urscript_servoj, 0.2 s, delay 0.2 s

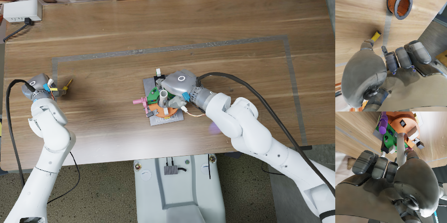R joints -28 -42 -43 -124 -33 -26 43, 512 25 182, -3 27 -96, -98 -20 -2, 24, tips -54 -144 235, -53 -176 234, -27 -142 136, -6 -143 132, 16 -145 128. L joints 32 49 36 -92 44 54 -34, 618 441 61, 3 3 -100, 62 79 4, 29, tips -49 150 226, -47 187 227, -21 153 128, -1 156 123, 20 157 118. Camera 347 29 888, 16 -2 -99, -11 -99 0
servoj([-0.4952, -0.7346, -0.7548, -2.1556, -0.5724, -0.4505, 0.7527]) # right
rq_move(192) # right
set_thumb([-0.054, -0.144, 0.235]) # right
set_index([-0.053, -0.176, 0.234]) # right
set_middle([-0.027, -0.142, 0.136]) # right
set_ring([-0.006, -0.143, 0.132]) # right
set_little([0.016, -0.145, 0.128]) # right
servoj([0.5625, 0.8560, 0.6347, -1.6123, 0.7686, 0.9502, -0.5983]) # left
rq_move(178) # left
set_thumb([-0.049, 0.150, 0.226]) # left
set_index([-0.047, 0.187, 0.227]) # left
set_middle([-0.021, 0.153, 0.128]) # left
set_ring([-0.001, 0.156, 0.123]) # left
set_little([0.020, 0.157, 0.118]) # left

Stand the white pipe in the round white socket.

servoj([-0.5025, -0.7332, -0.7619, -2.1457, -0.5782, -0.4436, 0.7380]) # right
rq_move(230) # right
rq_move(171) # left
set_index([-0.047, 0.186, 0.227]) # left
